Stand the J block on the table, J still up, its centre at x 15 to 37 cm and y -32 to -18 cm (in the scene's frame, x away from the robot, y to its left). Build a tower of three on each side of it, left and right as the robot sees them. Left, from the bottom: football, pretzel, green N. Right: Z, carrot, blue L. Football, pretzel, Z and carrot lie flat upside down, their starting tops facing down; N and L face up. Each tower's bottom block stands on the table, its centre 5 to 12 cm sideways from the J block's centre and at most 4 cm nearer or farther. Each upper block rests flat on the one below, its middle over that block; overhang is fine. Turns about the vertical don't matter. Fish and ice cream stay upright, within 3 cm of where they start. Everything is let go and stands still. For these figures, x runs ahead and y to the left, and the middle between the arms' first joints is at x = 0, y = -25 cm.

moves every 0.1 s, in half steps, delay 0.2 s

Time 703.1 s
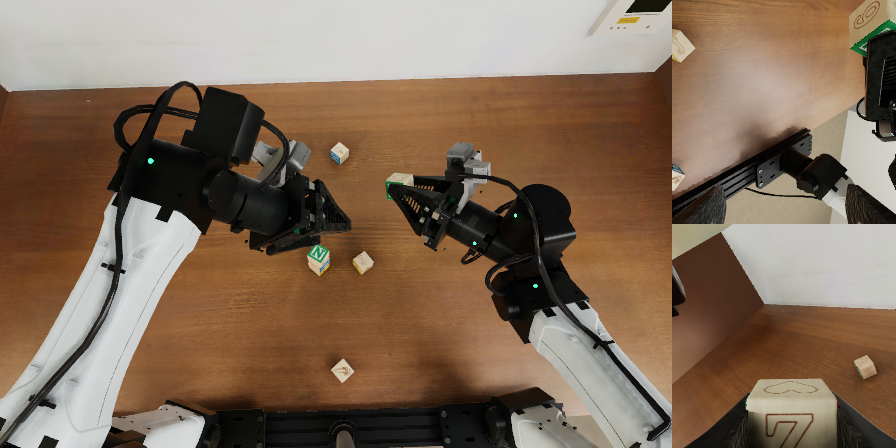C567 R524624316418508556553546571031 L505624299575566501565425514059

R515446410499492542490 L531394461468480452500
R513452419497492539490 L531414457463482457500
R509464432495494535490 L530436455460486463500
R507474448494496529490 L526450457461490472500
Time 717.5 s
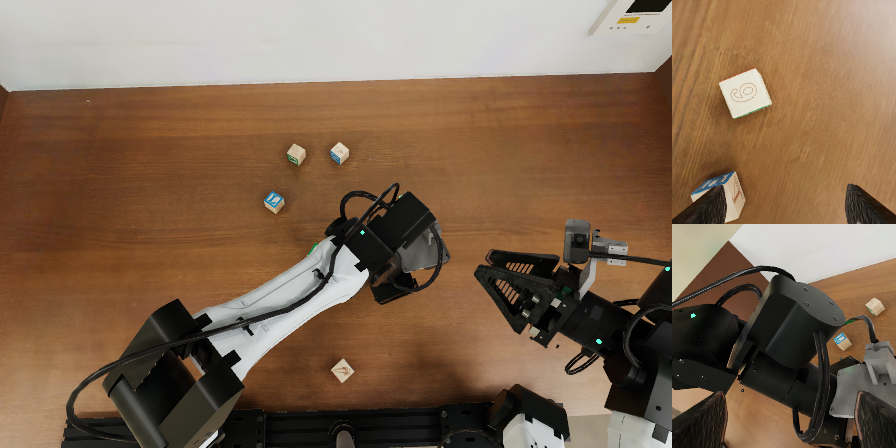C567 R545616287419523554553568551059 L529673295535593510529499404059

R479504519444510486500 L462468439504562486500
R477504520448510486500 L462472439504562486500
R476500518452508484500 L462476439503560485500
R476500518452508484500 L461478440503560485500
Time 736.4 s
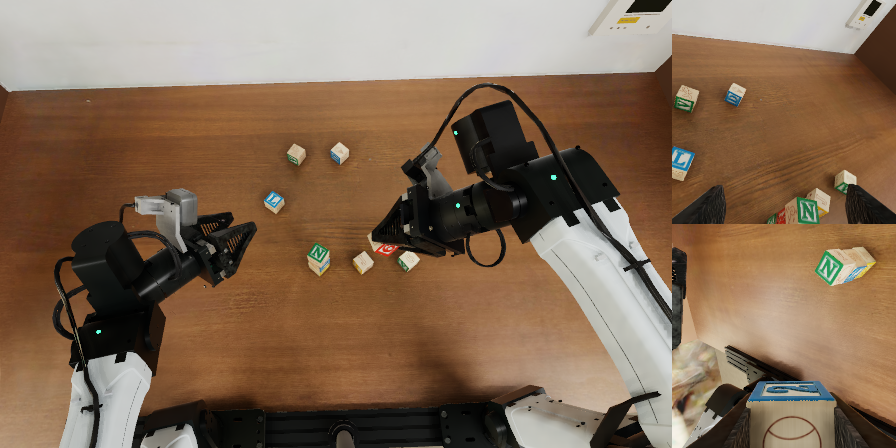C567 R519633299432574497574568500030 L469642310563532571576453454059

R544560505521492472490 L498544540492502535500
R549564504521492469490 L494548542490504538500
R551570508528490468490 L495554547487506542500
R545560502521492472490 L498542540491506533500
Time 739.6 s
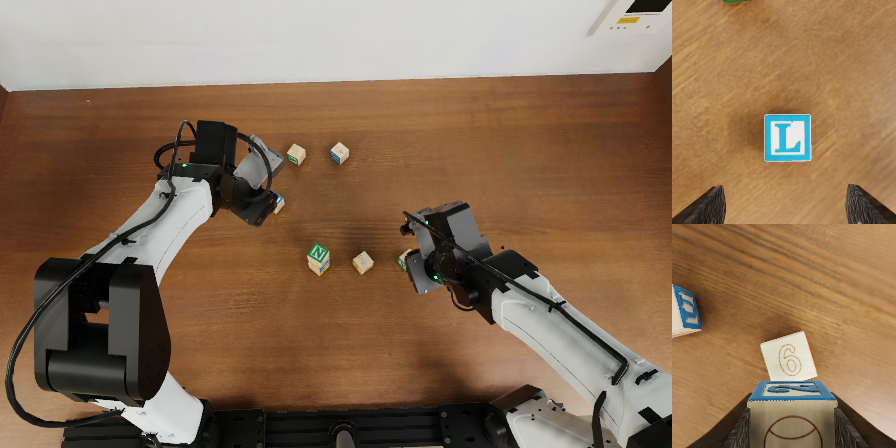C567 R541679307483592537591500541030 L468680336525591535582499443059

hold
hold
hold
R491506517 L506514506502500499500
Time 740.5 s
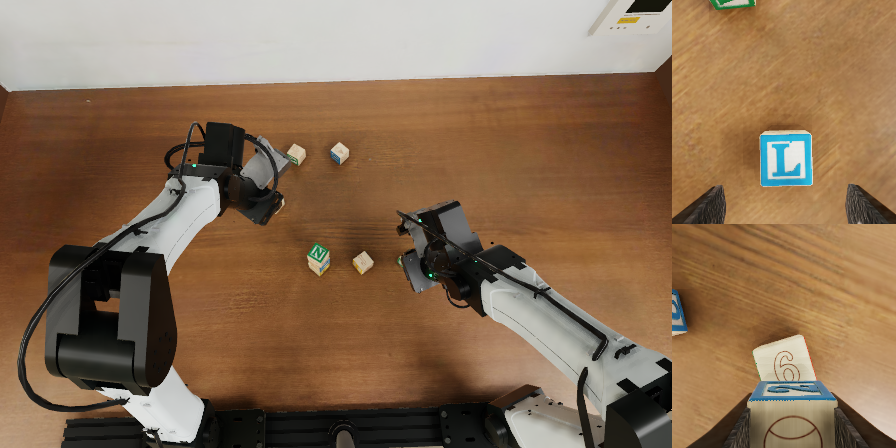C567 R541684308486593534591499541030 L471685339525590535581500442059

R488502519 L505520504
R489506513 L503516505
R491506512 L503514505
R492510509 L503518505
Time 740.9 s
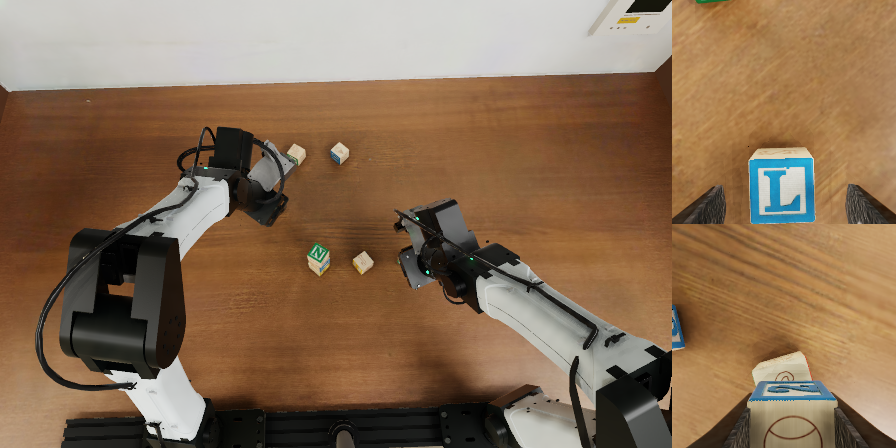C567 R540684310485592536591499541030 L472689340525590535581500442059

R493512508 L503520505
R494514506 L503520505
R495516503 L504516507
R497516502 L503510505
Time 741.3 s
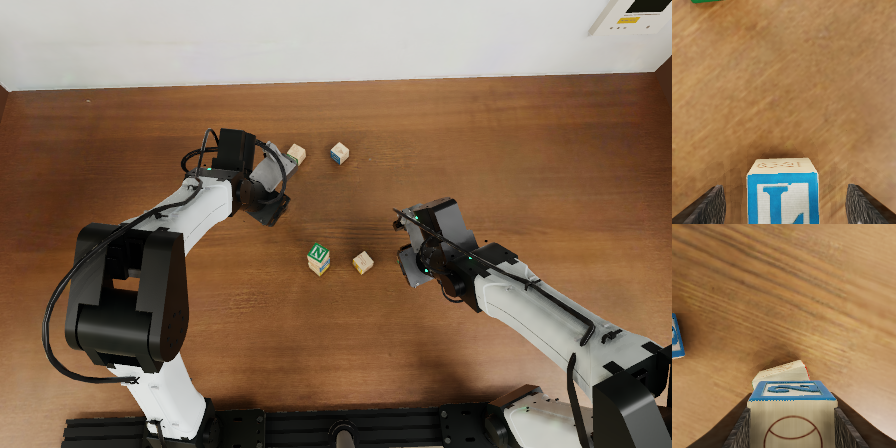C567 R539685311484591537591499542030 L472692341525591535581500442059

R497514499 L502504503
R497512499 L500500504
R496512500 L500498504
R496512500 L500498504
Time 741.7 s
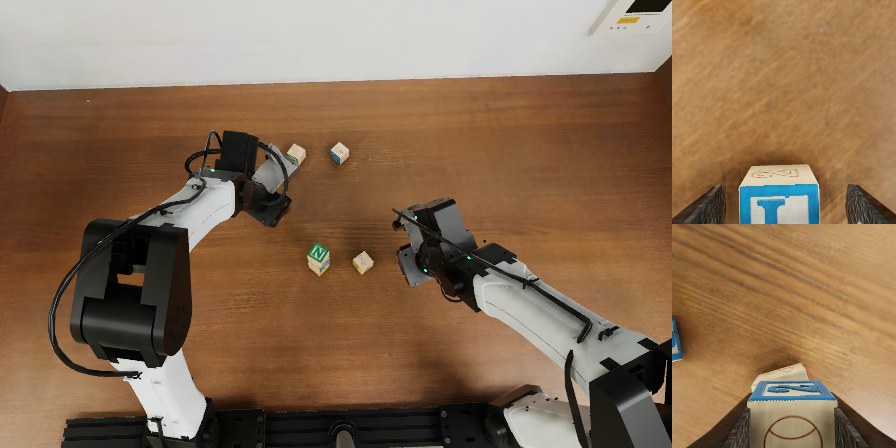C567 R539685311484591538591499542030 L473694341525591534581500442059

R497510499 L500500504
R497504499
R498502501
hold
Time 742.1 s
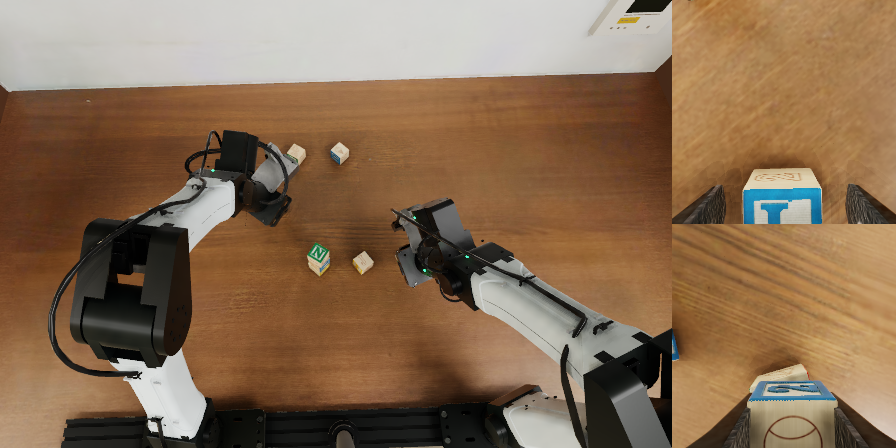C567 R539686312484592537591499542030 L473693342525590535582500443059

hold
hold
hold
R500498500498500501531 L499502498501502502460
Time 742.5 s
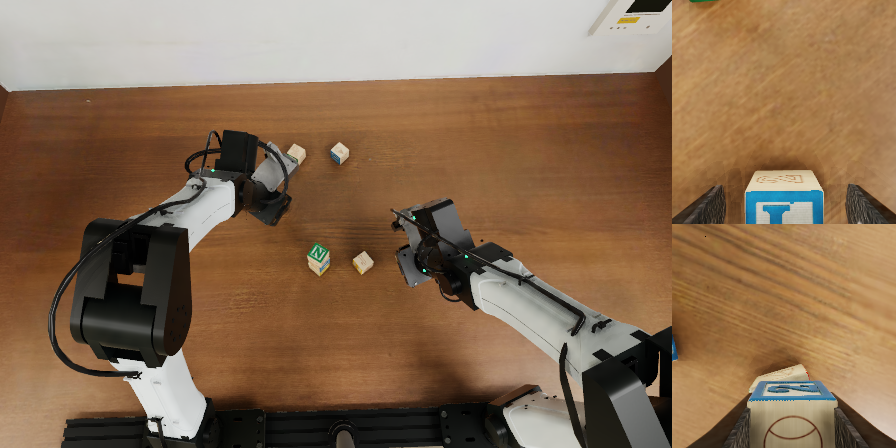C567 R539687312485592537591499542030 L473693342525590535582500443059

R498498501498500501531 L499502498501502502460
R498498501500500500518 L500502496500502500481
L500502496498502501491
L500502496500502500491
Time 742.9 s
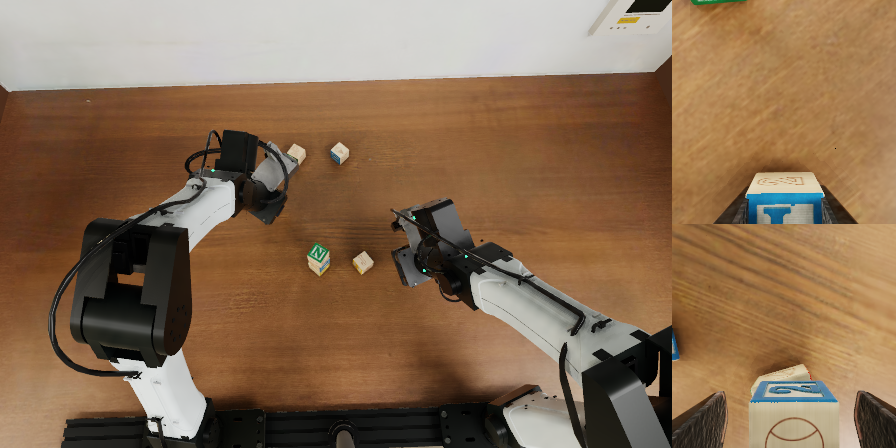C567 R539687311484592536591499542059 L473693342525590536582500443030

L500502496500500500491
R499468503 L502468503
R499438503 L503434510
R495392515506500503500 L524408502502504499490
R488354528516500507500 L546388504511506498490
R507362524517512509500 L561390495515508498490
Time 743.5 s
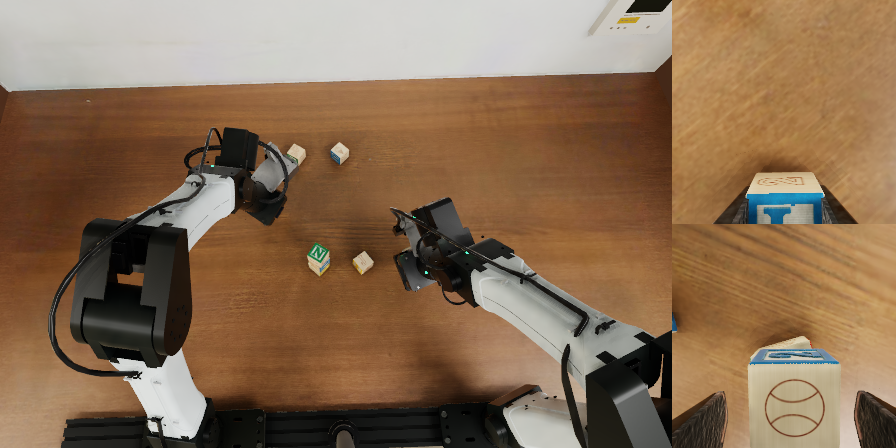C567 R540685308487595529591499542059 L473692340524592530582497443030

R529386511514524508500 L563400494517504497490
R544414500509530504500 L555418491514502496490
R560426500509536504500 L551432484510500497490
R569428499509538504500 L553436481508500498490
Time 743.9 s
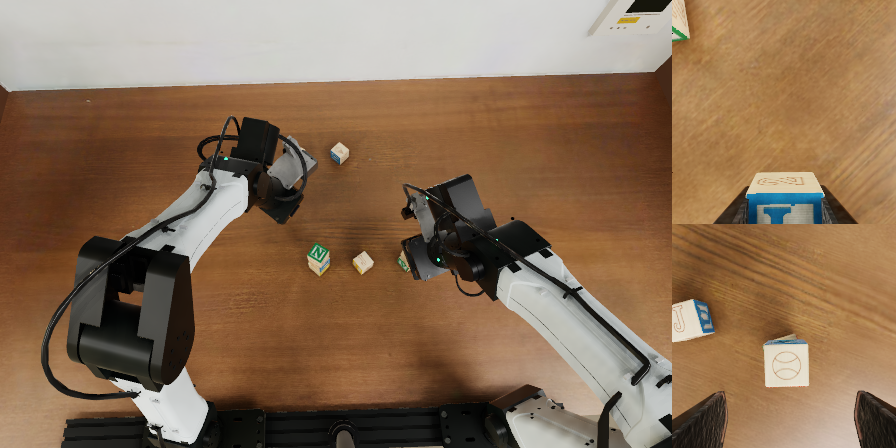C567 R542668308487594532592500538059 L483682336526592530578498437030

R575432498510540501500 L554438478508498498490
R577434497512540500500 L556438477510498497490
R580438495512540500500 L556440477510498497490
R582440494509538499500 L552444474507498496490
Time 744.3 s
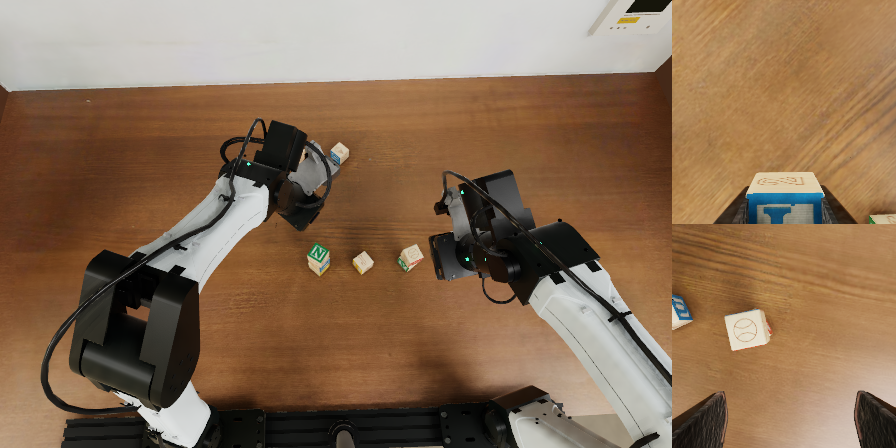C567 R552660305492594532598501522059 L492678331527592529575499434030

R583442491509538499500 L554448473507498496490
R583444491511538498500 L555448475507498496490
R581446488511536498500 L555446475509498495490
R583446487510536497500 L558446476509498495490
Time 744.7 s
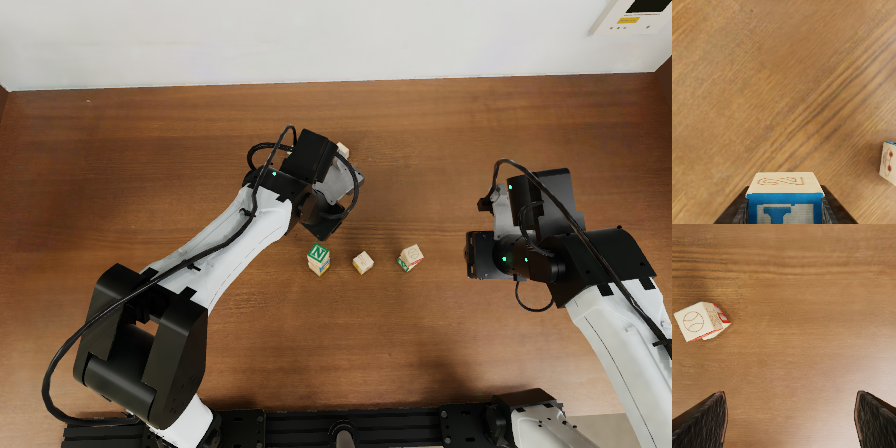C567 R565654302498595532600501502059 L503675325528592527573498431030

R583448484508534498500 L559444478510498494490
R579450484508532498500 L558444480510498494490
R581450483508530498500 L561442481510498494490
R580450482508530498500 L561444481510498494490
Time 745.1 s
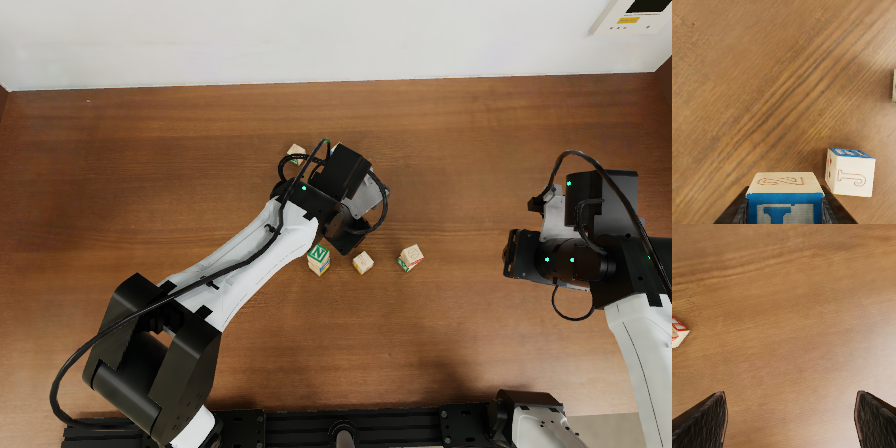C567 R580648298506595530598500478059 L514674318528592526570498428030

R577452481507528496500 L561448481510498494490
R575456482505528497500 L560456479508498493490
R577460481503528498500 L560464479506496494490
R573464483503526498500 L556470481506496494490
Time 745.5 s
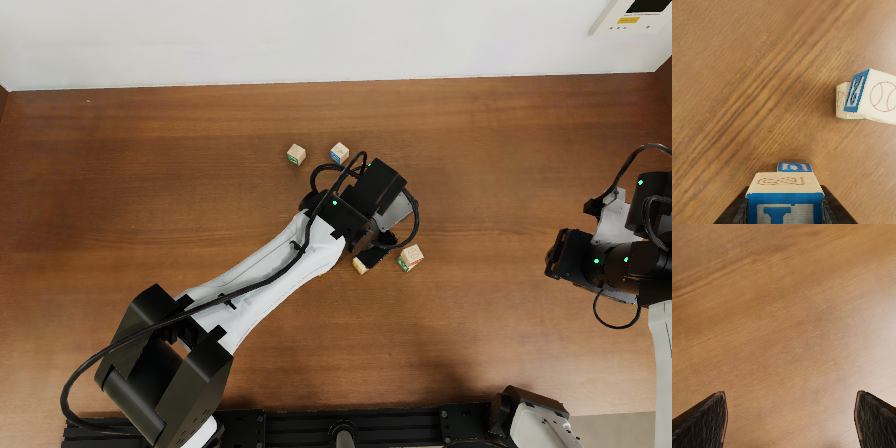C567 R593642294513595529592500460059 L524670312530592526567499426030

R550472490503516498500 L539478491505496497490
R542474492503512498500 L528492496503494498490
R537476492503512498500 L523500500502494499490
R539478491503514498500 L523502500
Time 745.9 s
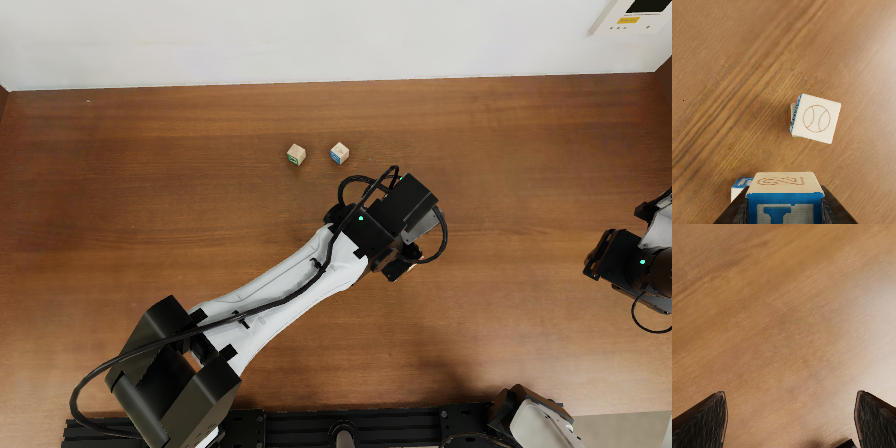C567 R603639292516595526586500449059 L532668308532591527566499425030

R534480492503512498500 L524500502
R528480493503510498500 L522494506505496497490
R525480495502508496500 L519494505505498497490
R520482495502506496500 L517494506
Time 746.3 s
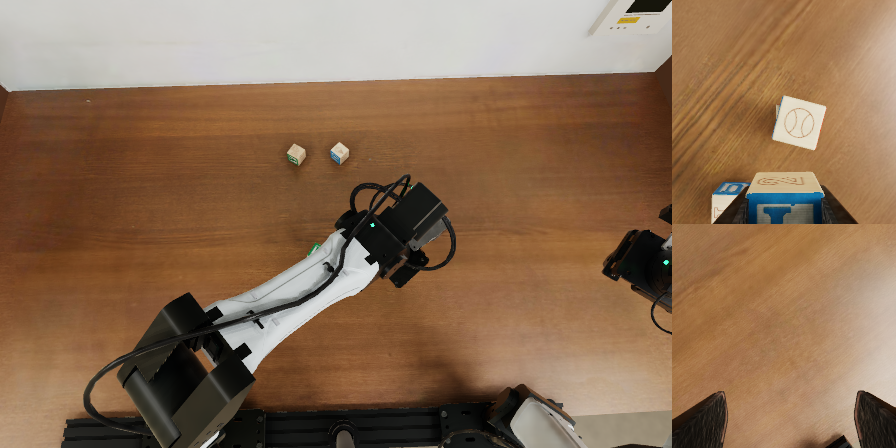C567 R608638290518595525582500443059 L534671306531591526566499425030

R522482494502506496500 L515494505
R524482493501508497500 L515496505
R523482496503508498500 L515496505
R517484497503504498500 L511494507
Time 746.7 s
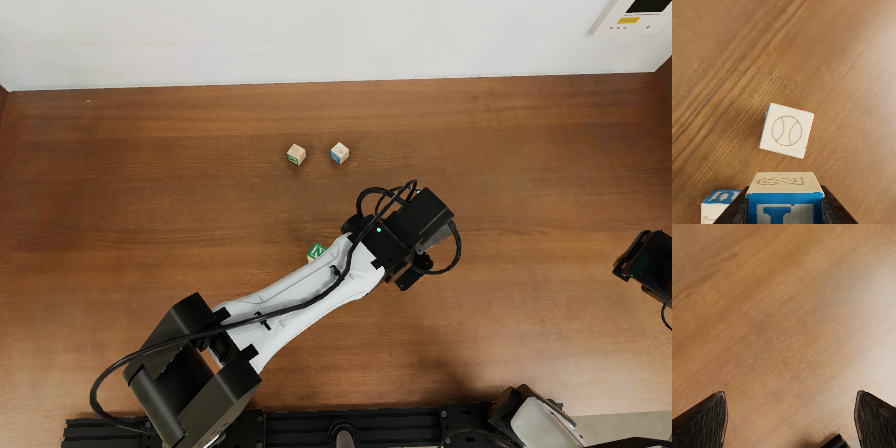C567 R611637289519595524580499440059 L536672305532591526565500424030

R511486498 L508490509
R505486501 L506488510
R505488501 L506488510
R504488500 L506488510
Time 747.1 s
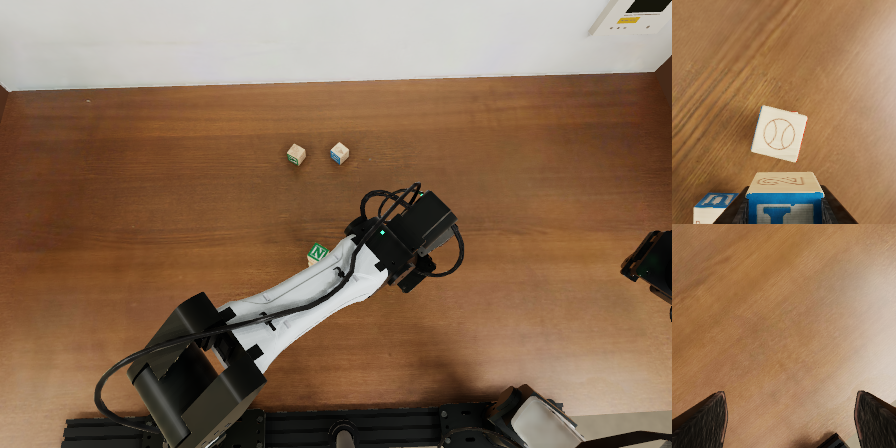C567 R612637289519595524579499439059 L537672305531591526565500424030

R504490500 L504492507
R502494499 L502496503
R502496499
hold
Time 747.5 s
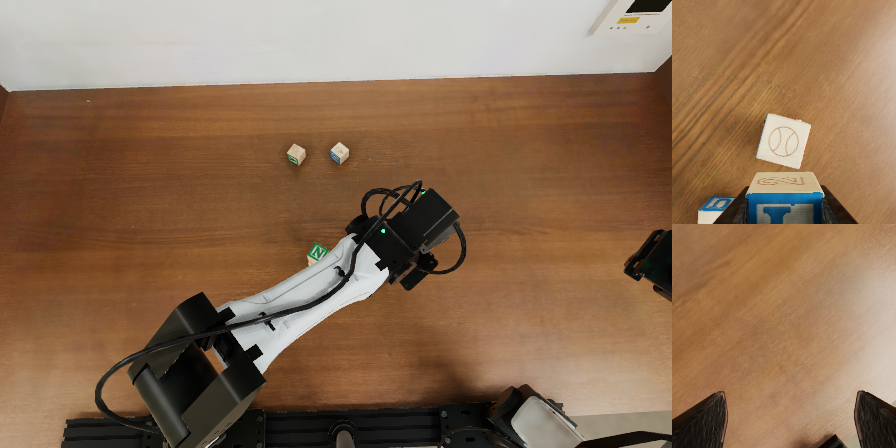C567 R613635289520595525579500438059 L538671306532591528566500425030

hold
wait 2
L513504511
L524508521
L527512523
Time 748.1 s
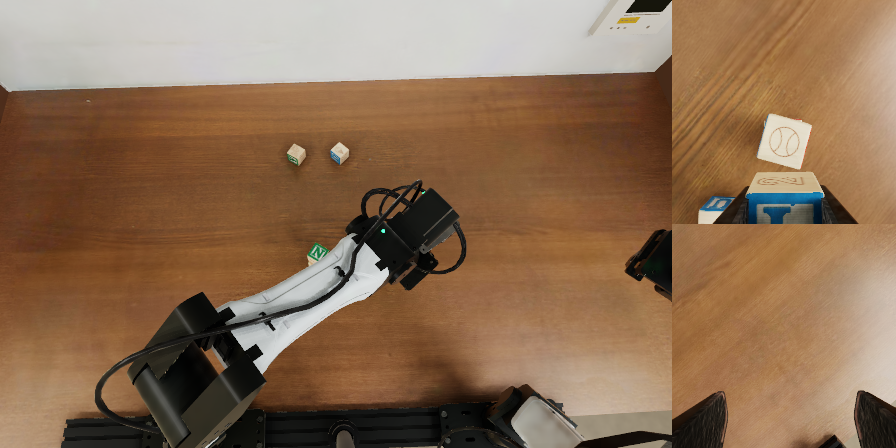C567 R613635289520595525579500438059 L538671307532590529566500425030

L518514515
L509516508
L505518504
L502520503
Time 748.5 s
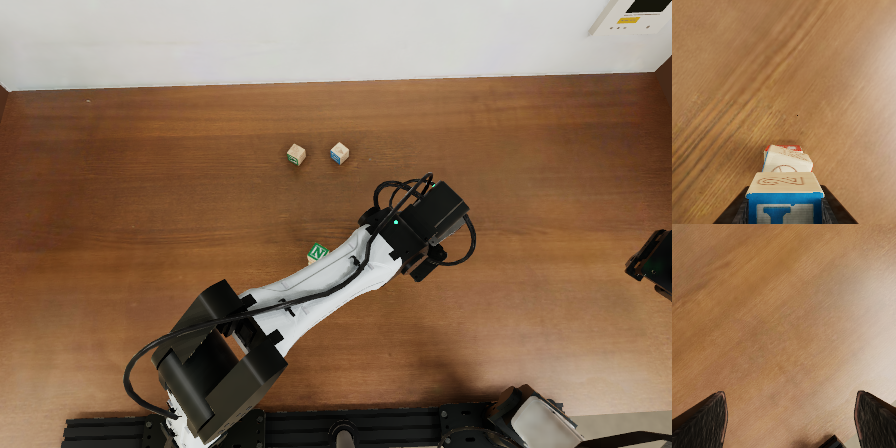C567 R613635289520595525579500438059 L542673310532590529566500425030

L502518503
L498520501
L497522499
L495524499
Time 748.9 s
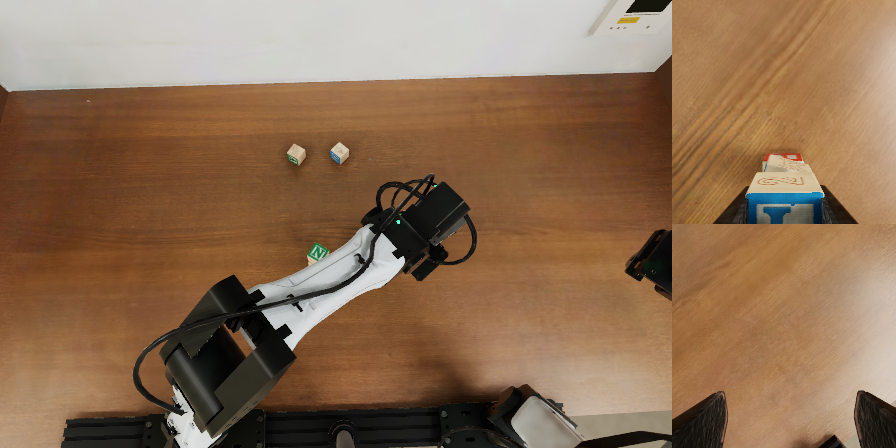C567 R613635289520595525579500438059 L543675311533590529566500425030

L492524493
L488522491496500505490
L487522489496500505490
L488522491496500505490
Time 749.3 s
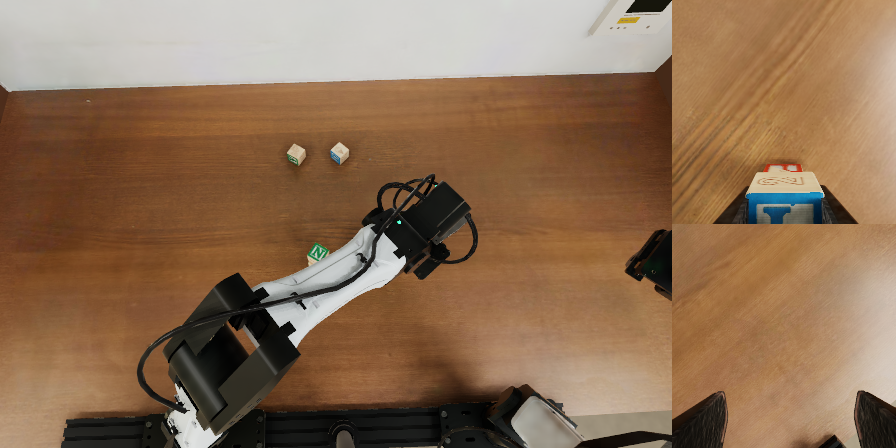C567 R613635289520595525579500438059 L545675312534589530567500425030

L487522489494500506490
L485522490494502506490
L485522490494502506490
L487520489496500505490
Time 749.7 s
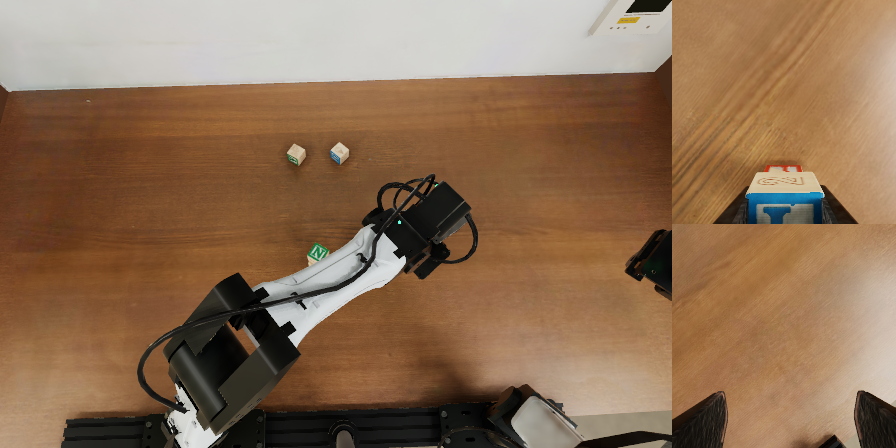C567 R613635289520595525579500438059 L545675312534589530567500425030

L489514493
L494506497
hold
hold
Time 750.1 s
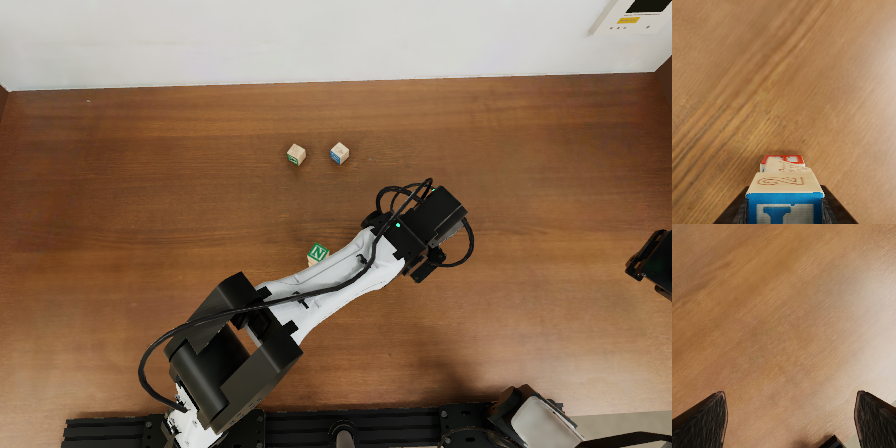C567 R613635289520595525579500438059 L543678311532590529566500425030

hold
L500500500500502500531
L500500500500502500531
L500500500500502500518
hold
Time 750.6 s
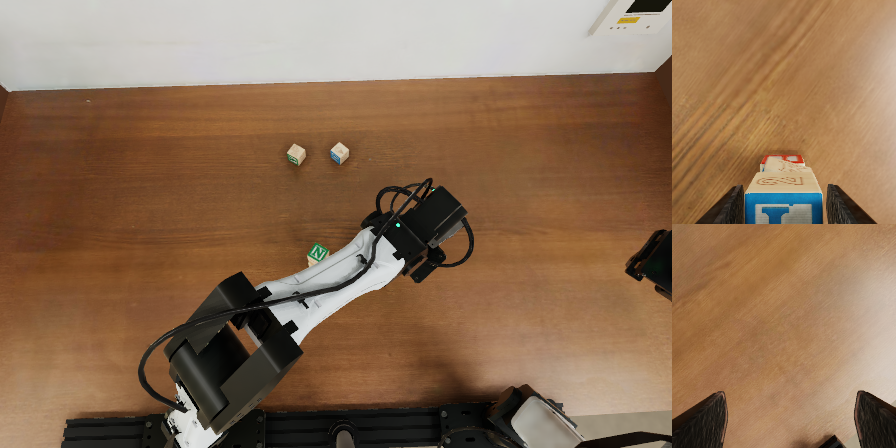C567 R613635289520595525579500438059 L543678311532590529566500425059

hold
hold
L500470500
L502440499
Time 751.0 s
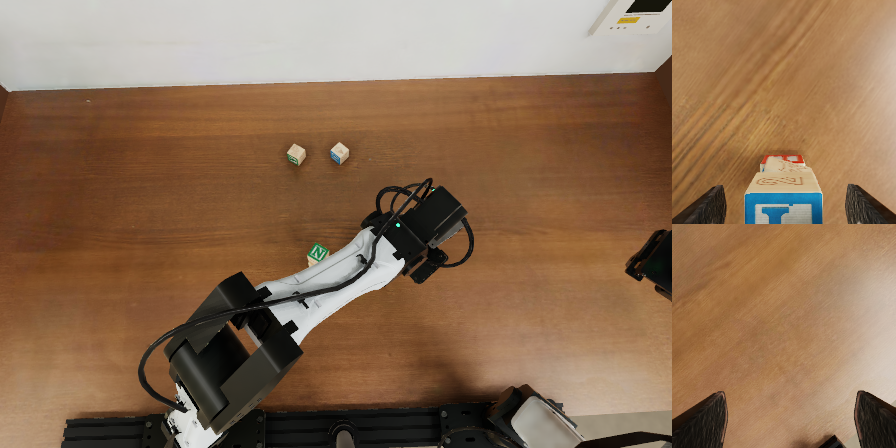C567 R613635289520595525579500438059 L543678311532590529566500425059

L508406507
L524370521511498487500
L526362524512498484500
L504366514512488484500
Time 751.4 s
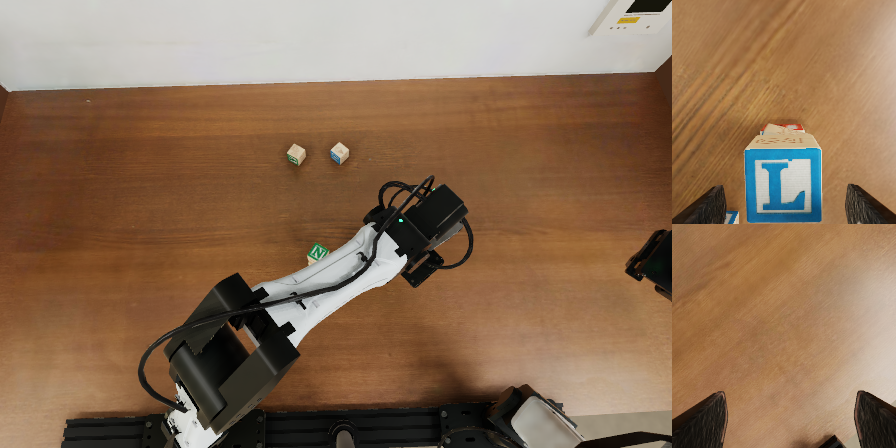C567 R613635289520595525579500438059 L540674308526594523566501425059

L483368507513478483500
L470376501514472485500
L454388501514466485500
L438406497514464488500
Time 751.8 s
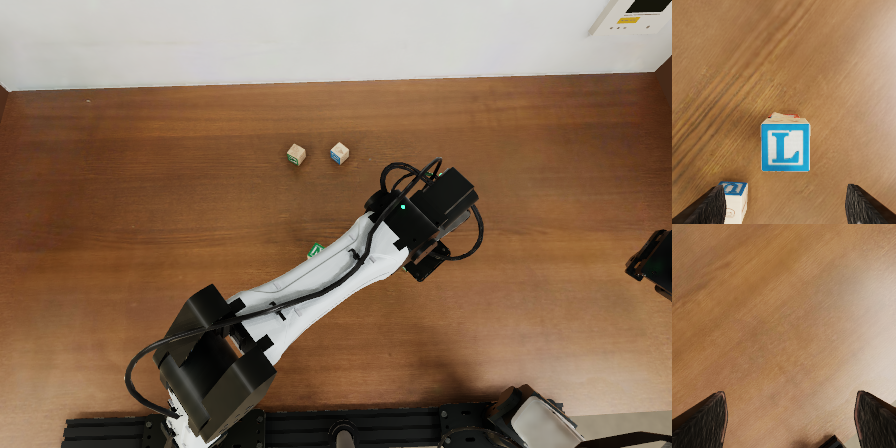C567 R613635289520595525579500438059 L538664307525594523568500427059

L425426490511462491500
L414444487509460495500
L411452487507460496500
L411456487507460496500
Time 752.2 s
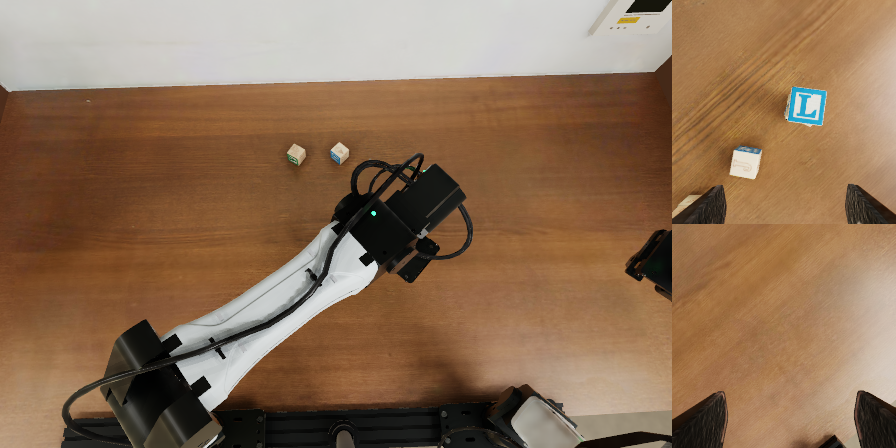C567 R613635289520595525579500438059 L530653304525592530578500437059

L411456487509460495500
L411458487509460495500
L414462487509462495500
L439466494509470495500
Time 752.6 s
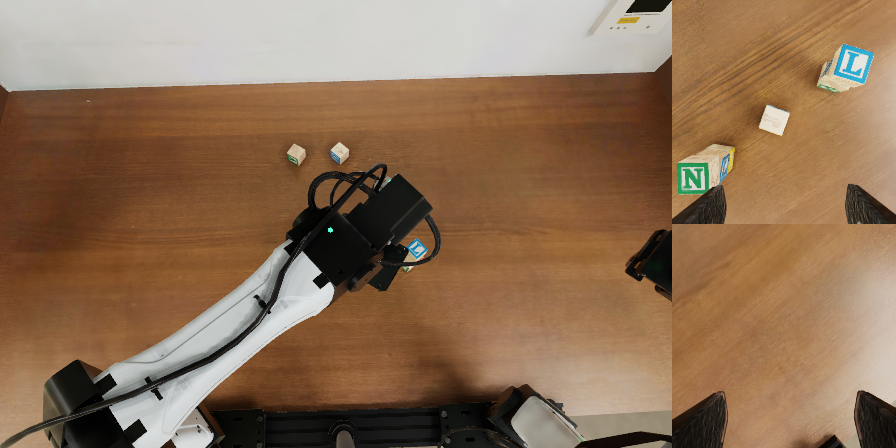C567 R613635289520595525579500438059 L516650301519592534587500451059

L447472496509474495500
L451476496507476496500
L450478494507478496500
L457474497507480496500
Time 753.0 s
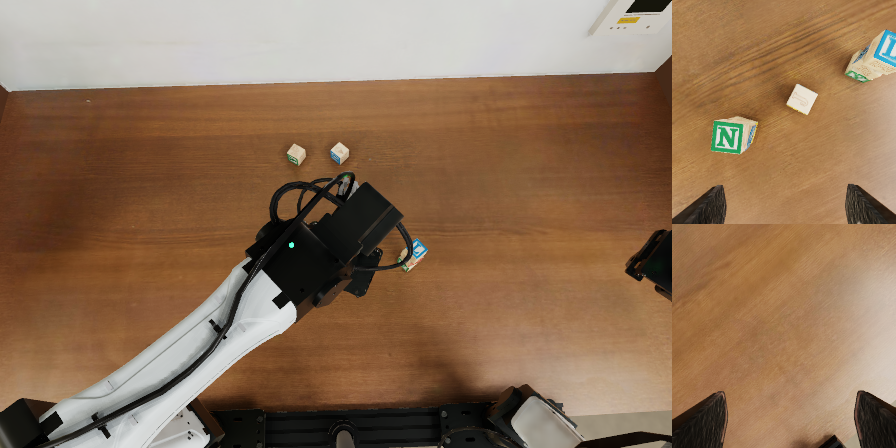C567 R613635289520595525579500438059 L507647298515592537593500462059

L462476499508482498500
L468478500508484498500
L469480499508484498500
L469480499508486498500
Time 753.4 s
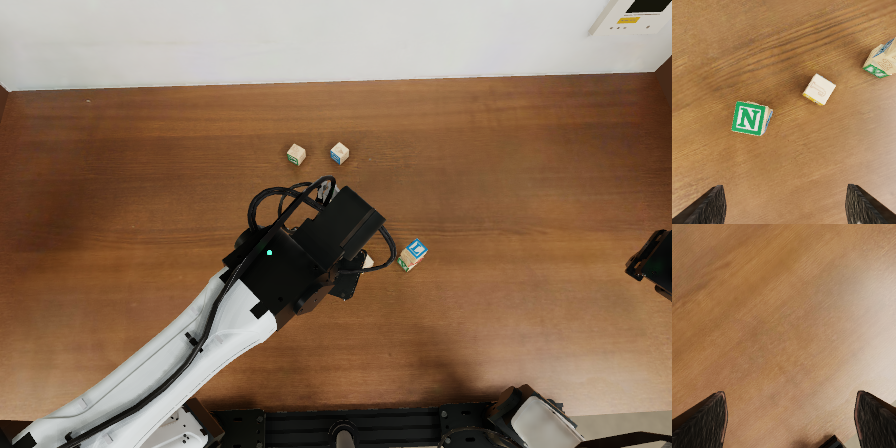C567 R613635289520595525579500438059 L502647297512592538595500469059

L469480499508486498500
L470480501508486498500
L476480502508488498500
L481480504508490498500
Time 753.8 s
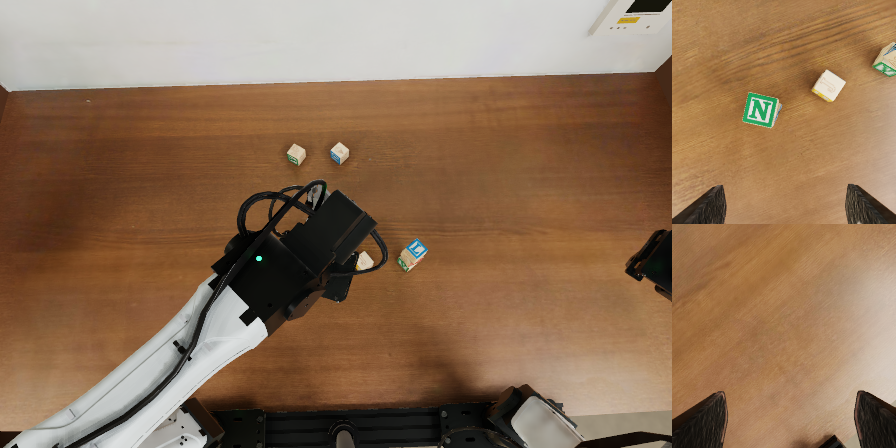C567 R613635289520595525579500438059 L499646296511592538596500472059

L486482504506492499500
L486482504505492497500
L487482505507492496500
L489482504507494496500
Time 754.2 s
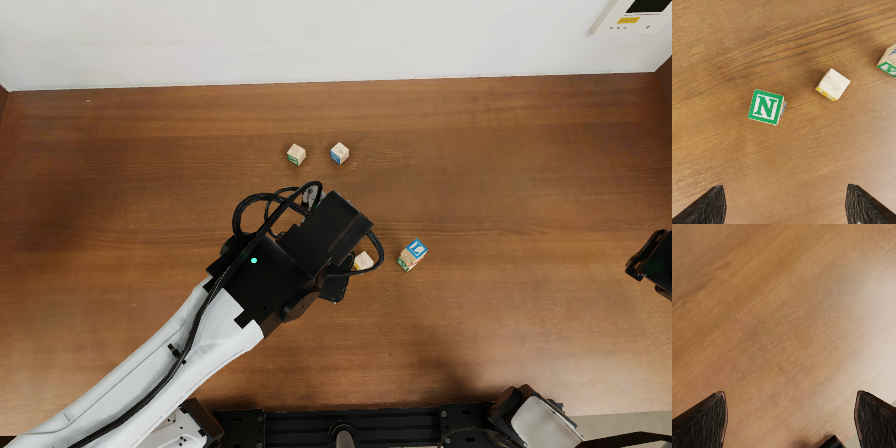C567 R613635289520595525579500438059 L498646296510592539596500473059

L495488503504496500500
hold
hold
hold
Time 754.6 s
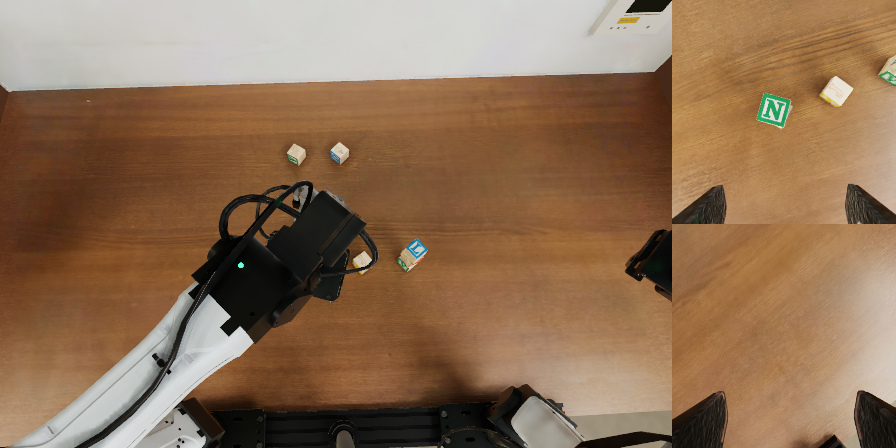C567 R613635289520595525579500438059 L496644296510590542597500476059

hold
hold
hold
hold
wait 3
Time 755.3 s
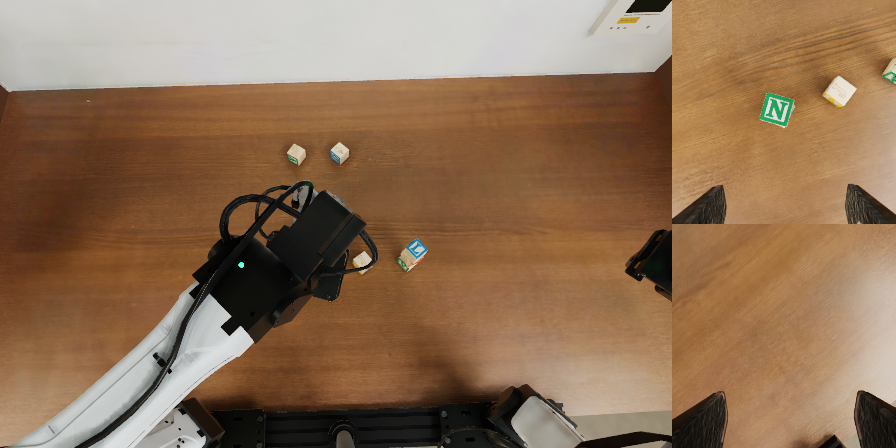C567 R613635289520595525579500438059 L496644296510590541597500477059

L501496502
L501496502
L503496501
L503496501
L503496501
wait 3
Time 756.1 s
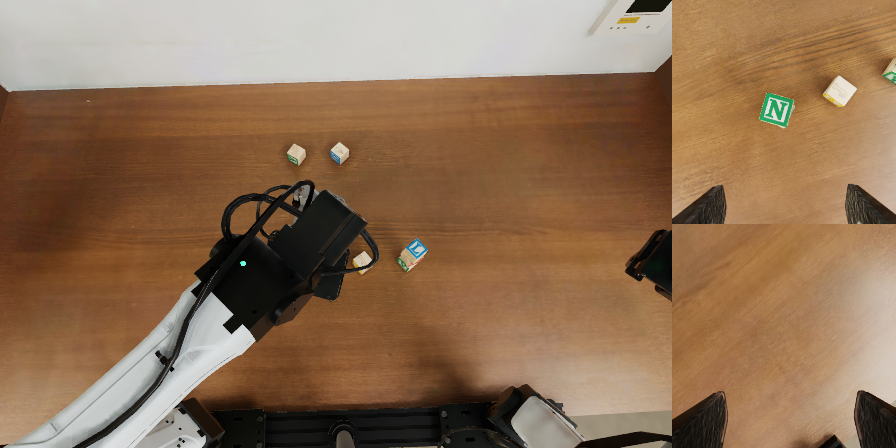C567 R613635289520595525579500438059 L496644296510591541597500477059

hold
hold
hold
hold
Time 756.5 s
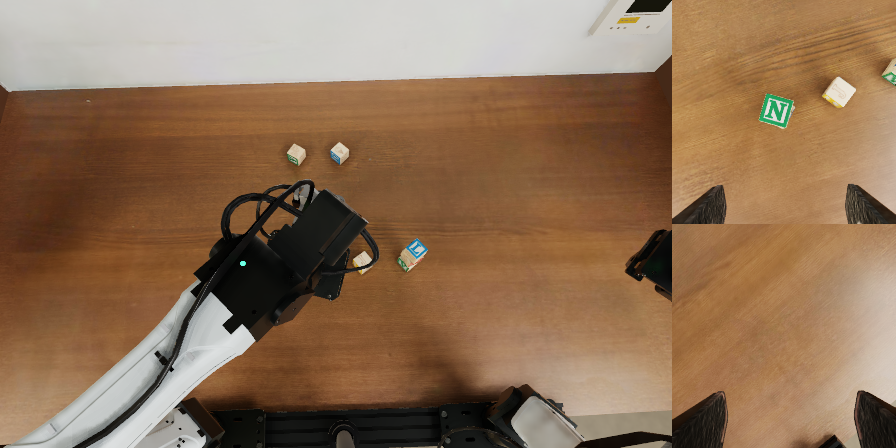C567 R613635289520595525579500438059 L496644297510590542597500477059

done
